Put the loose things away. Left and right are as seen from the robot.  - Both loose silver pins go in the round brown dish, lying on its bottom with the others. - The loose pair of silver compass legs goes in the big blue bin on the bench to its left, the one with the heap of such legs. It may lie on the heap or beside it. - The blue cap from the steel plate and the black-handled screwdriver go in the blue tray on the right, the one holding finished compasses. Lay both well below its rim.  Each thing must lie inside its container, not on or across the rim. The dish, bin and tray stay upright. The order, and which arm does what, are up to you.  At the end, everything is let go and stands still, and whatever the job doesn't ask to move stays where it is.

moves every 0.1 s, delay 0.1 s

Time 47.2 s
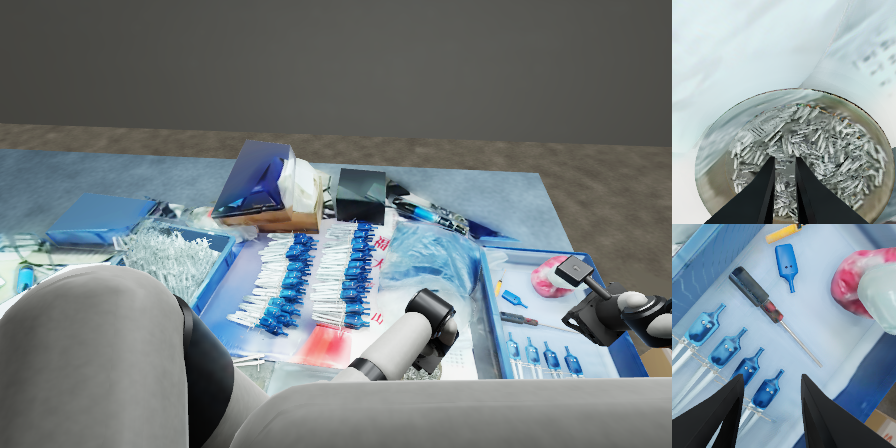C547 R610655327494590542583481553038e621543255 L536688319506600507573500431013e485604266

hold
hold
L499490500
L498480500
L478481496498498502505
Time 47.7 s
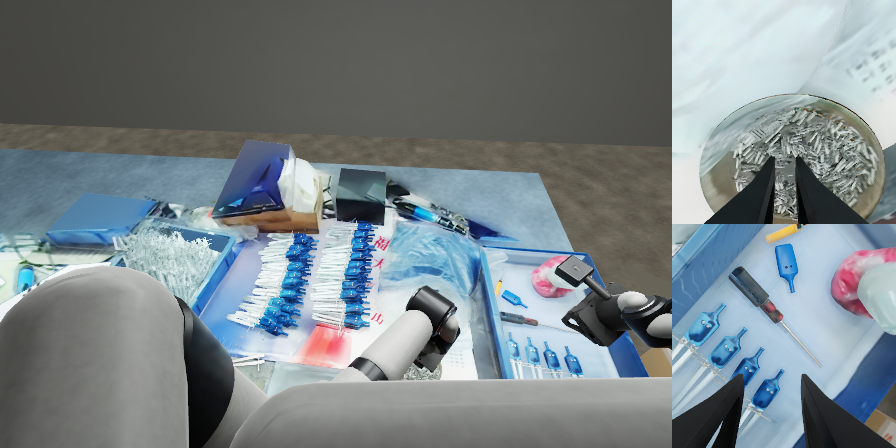C547 R610655327494590542583481553038e621543255 L537685321508599508573500432013e484605265

L457490489496496505505
L447501485494495506507
L447507484494495506505
L457511487495496505505
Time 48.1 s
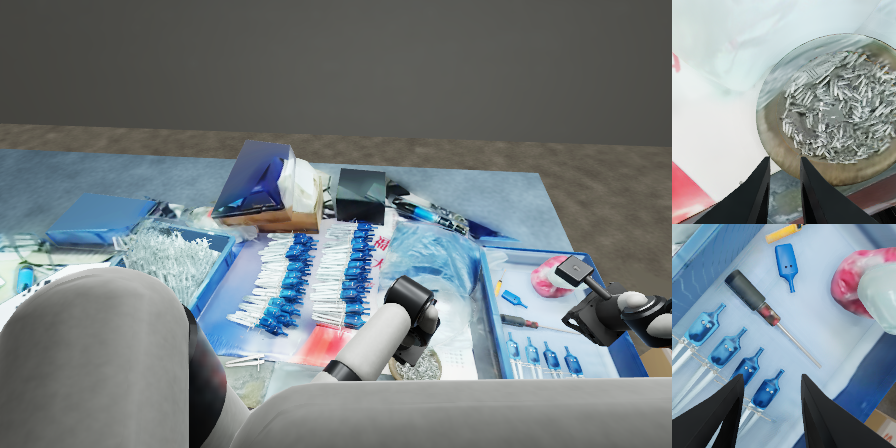C547 R609655327494590542583481553038e621543255 L523680319503600505577501436020e476606261

L466513488496498503500
L477513490
L483512493
L493507497
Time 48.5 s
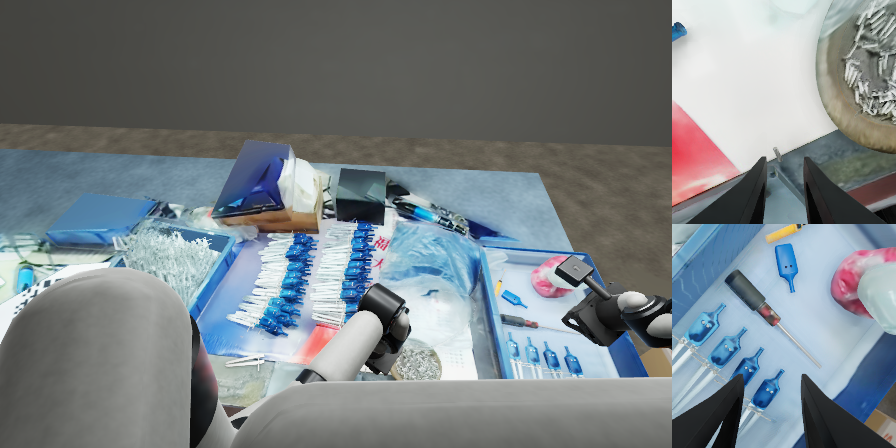C547 R609655327494590542583481553038e621543255 L511684316500600502579501439023e470607259

L497503497
L498502497
L498502498
L498502498
L498502498
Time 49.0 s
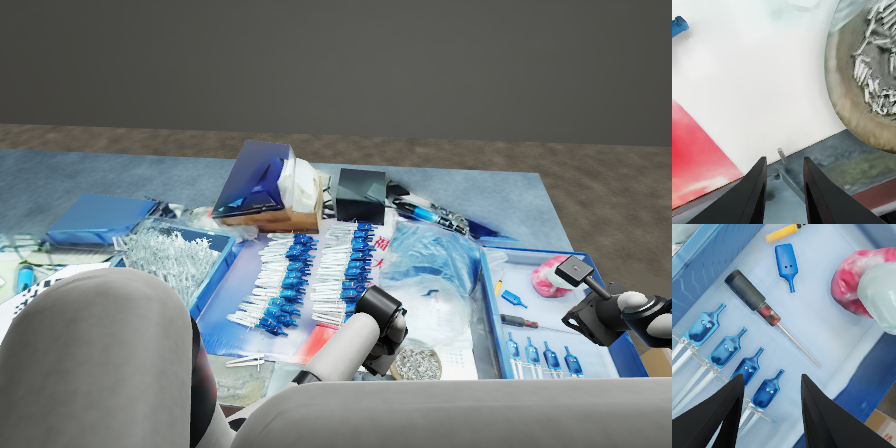C547 R609655327494590542583481553038e621543255 L510685316500600502579501439023e469607259

L498501498
hold
hold
hold
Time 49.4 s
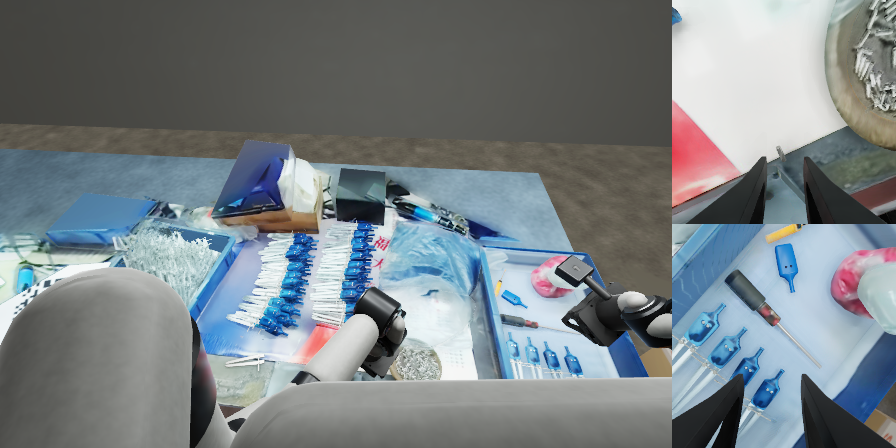C547 R609655327494590542583481553038e621543255 L510686315500600501579501439023e468607258

hold
L498502500
L497505500
L497506499
L498506499
L499507500
L500505500
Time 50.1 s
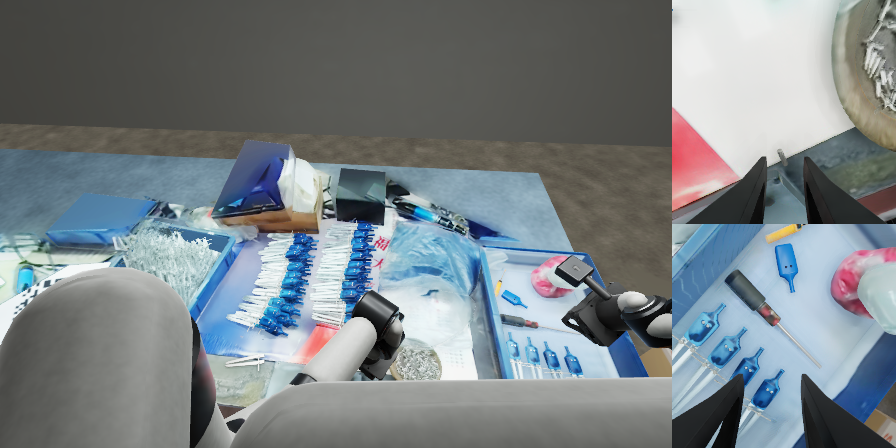C547 R609655327494590542583481553038e621543255 L509688314500600500579501439023e468607258

L500502502
L501502502
L500503502
L500503502
